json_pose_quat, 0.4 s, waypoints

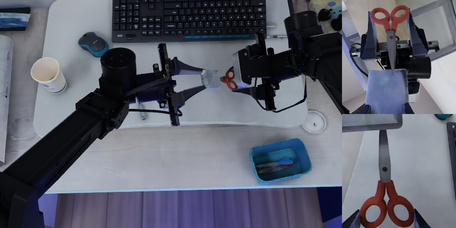R 417 -94 117, 12 77 -62, 95 8 29, 50. L 376 -20 196, 20 -97 -16, 94 13 33, 29. Camera 2 1 864, 41 7 -91, -1 -100 -8
{"right": {"position": [0.417, -0.094, 0.117], "rotation": [0.215, -0.563, -0.703, -0.377], "gripper": 0.050}, "left": {"position": [0.376, -0.020, 0.196], "rotation": [0.562, 0.576, 0.501, -0.319], "gripper": 0.029}}

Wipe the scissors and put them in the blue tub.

{"right": {"position": [0.417, -0.095, 0.117], "gripper": 0.008}, "left": {"position": [0.392, -0.038, 0.163], "rotation": [0.566, 0.575, 0.501, -0.312], "gripper": 0.000}}
